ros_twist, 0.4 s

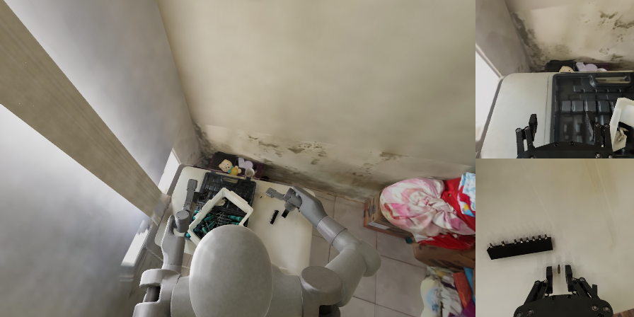R 384 -258 22, 0 0 -100, 83 -56 0, 19. L 472 221 140, 82 -11 -56, -15 -99 -2, 70. Camera 26 -4 1269, 49 1 -87, 1 -100 -1

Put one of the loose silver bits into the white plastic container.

right_twist: {linear: {x: 0.000, y: 0.000, z: -0.017}, angular: {x: 0.00, y: 0.00, z: 0.00}}
right_gripper: {position: 0.018}
left_twist: {linear: {x: 0.000, y: 0.000, z: 0.000}, angular: {x: 0.00, y: 0.00, z: 0.00}}
left_gripper: {position: 0.070}
